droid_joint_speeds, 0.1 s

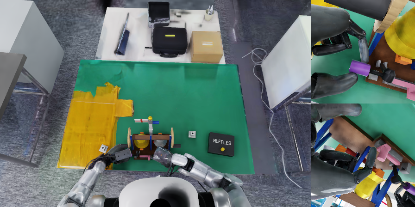R joints -27 -16 67 -80 68 9 -8, 292 -9 36, 20 20 -96, 43 86 27, 57, tips 82 124 76, 42 147 148, 26 99 68, 2 107 71, -20 113 68. L joints -9 24 -31 -80 -12 -20 -1, 322 154 50, -19 -74 -64, -96 28 -4, 20, tips 48 -127 84, 7 -126 145, -8 -97 68, -29 -99 69, -49 -98 67. Camera 79 14 1326, 41 -2 -91, -3 -100 1

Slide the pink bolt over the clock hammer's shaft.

[0.00, 0.00, 0.00, 0.00, 0.00, 0.00, 0.00, 0.47, 0.000, 0.000, 0.000, 0.000, 0.000, 0.000, 0.000, 0.000, 0.000, 0.000, 0.000, 0.000, 0.000, 0.000, 0.000, 0.30, 0.00, -0.12, -0.28, -0.60, 0.57, 0.23, 1.00, -0.004, -0.002, -0.009, 0.000, 0.000, 0.000, 0.000, 0.000, 0.000, 0.000, 0.000, 0.000, 0.000, 0.000, 0.000]
